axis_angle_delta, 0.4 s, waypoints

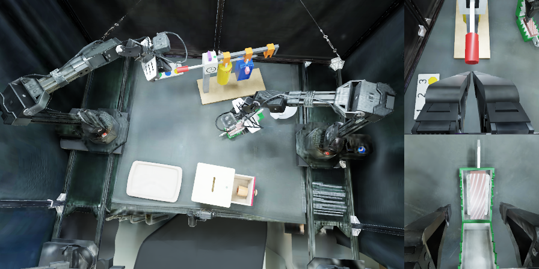R 53 -115 74, -14 19 -97, 85 53 -2, 64. L 197 176 258, 18 -62 -76, -96 -28 0, 0. Camera -275 21 1054, 27 2 -96, 7 -100 0

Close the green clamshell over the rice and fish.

right position: 5.8 -7.7 9.4; rotation: 0.67 0.74 -0.03 21.5; gripper: 6.5
left position: 0.0 0.0 0.0; rotation: 0.51 0.82 -0.25 0.1
